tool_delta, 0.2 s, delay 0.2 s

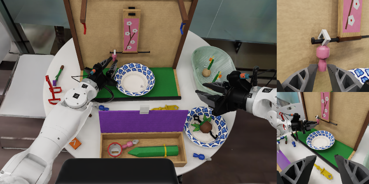R 242 595 399, -61 47 64, 72 0 69, 28. L -60 747 629, 44 -1 90, 90 1 -44, 14. Camera 847, 5 84 54, 100 -6 0

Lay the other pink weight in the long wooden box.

R500500500500500500501 L500488493501500500486
